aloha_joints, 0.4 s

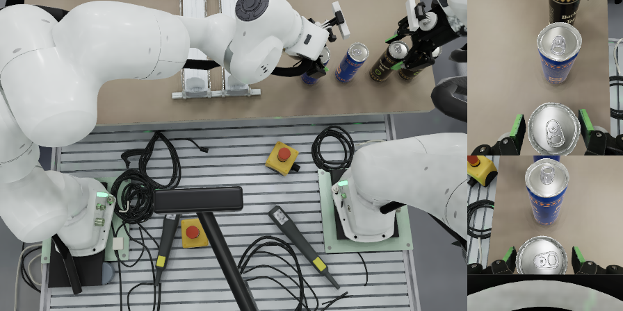R joints 6 -33 -32 -157 13 117 -118, 315 -460 114, -1 48 -87, 100 3 0, 68. L joints -55 24 -11 -110 -20 166 36, 315 -274 106, 10 -56 -82, -98 -18 0, 68. Camera -142 -24 992, 23 -2 -97, -5 -100 1
[-0.955, 0.423, -0.189, -1.923, -0.344, 2.899, 0.626, 0.78, 0.101, -0.579, -0.565, -2.749, 0.223, 2.043, -2.062, 0.77]

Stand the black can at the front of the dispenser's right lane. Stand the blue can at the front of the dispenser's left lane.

[-0.955, 0.421, -0.189, -1.924, -0.344, 2.899, 0.626, 0.14, 0.101, -0.579, -0.566, -2.749, 0.223, 2.043, -2.062, 0.16]
